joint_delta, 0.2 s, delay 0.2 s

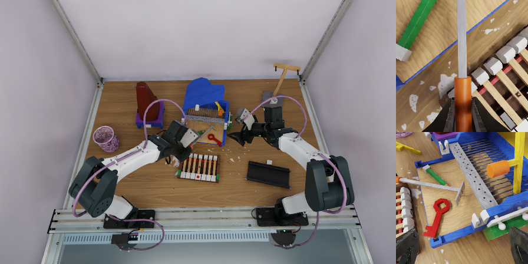R joints 10 84 46 -6 -43 -32, 339 -128 151, 40 76 -51, 88 -47 -2, 80. L joints -38 86 51 -26 5 7, 271 75 83, 33 -37 -87, -73 -68 1, 13. Camera -146 26 968, 50 0 -87, -1 -100 -1

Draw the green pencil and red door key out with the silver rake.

L413524554421385268487
